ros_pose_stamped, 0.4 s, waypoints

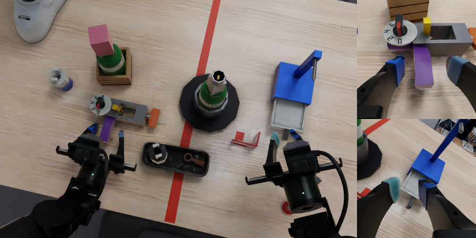R 270 -166 125, 88 19 -44, 36 -87 34, 24. L 228 186 34, 90 -3 -44, -3 -100 1, 46. Camera 128 11 821, 19 4 -98, 19 -98 0
right_pose: {position: {x: 0.2701, y: -0.1658, z: 0.1253}, orientation: {x: 0.811, y: 0.250, z: 0.526, w: 0.047}}
right_gripper: {position: 0.0236}
left_pose: {position: {x: 0.2277, y: 0.1861, z: 0.0342}, orientation: {x: 0.850, y: -0.011, z: 0.527, w: 0.012}}
left_gripper: {position: 0.0456}

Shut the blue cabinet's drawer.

right_pose: {position: {x: 0.2746, y: -0.1890, z: 0.0613}, orientation: {x: 0.884, y: 0.053, z: 0.464, w: 0.014}}
right_gripper: {position: 0.0241}
left_pose: {position: {x: 0.2277, y: 0.1861, z: 0.0342}, orientation: {x: 0.850, y: -0.012, z: 0.527, w: 0.012}}
left_gripper: {position: 0.0458}
